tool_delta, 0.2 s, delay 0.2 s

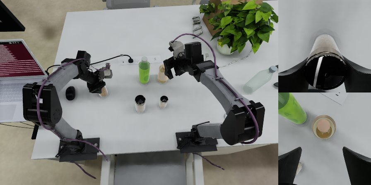R 167 681 500, -42 66 63, 83 0 55, 87. L -241 777 444, 48 87 10, 25 -2 -97, 56. Camera 853, -1 88 47, 100 2 0

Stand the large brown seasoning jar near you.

R500500500500500500499 L506508481505500491460
